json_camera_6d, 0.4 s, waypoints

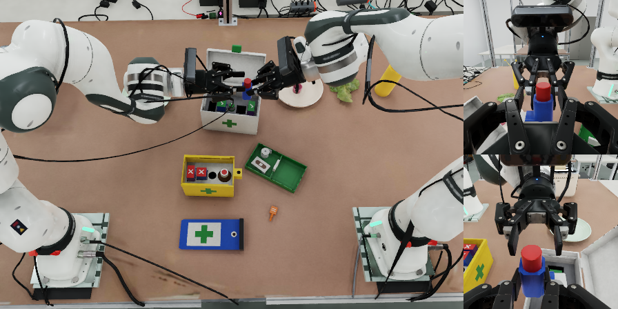R 59 -210 1017, -86 23 46, 0 -90 44, 31. L 32 -226 992, 100 -2 0, 2 90 -43, 54. Camera 1070, 0 -44 -90
{"right": {"position": [0.059, -0.210, 1.017], "rotation": [-0.516, -0.378, -0.769, -0.003, -0.897, 0.443], "gripper": 0.031}, "left": {"position": [0.032, -0.226, 0.992], "rotation": [-0.002, -0.433, -0.902, 0.016, 0.901, -0.433], "gripper": 0.054}}

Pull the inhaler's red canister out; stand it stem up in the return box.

{"right": {"position": [0.060, -0.211, 1.017], "rotation": [-0.516, -0.378, -0.769, -0.003, -0.897, 0.443], "gripper": 0.000}, "left": {"position": [0.031, -0.226, 0.987], "rotation": [-0.002, -0.438, -0.899, 0.017, 0.899, -0.438], "gripper": 0.054}}
